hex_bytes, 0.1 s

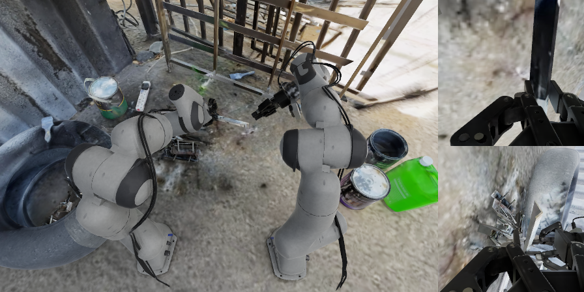R 152 904 624, -82 47 -33, -39 -88 -27, 45. L -36 961 662, 38 88 29, 31 -41 85, 25. Camera 1190, -2 89 46, 100 2 0

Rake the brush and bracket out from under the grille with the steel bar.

8098028458008008007DB800800800800800800FFC
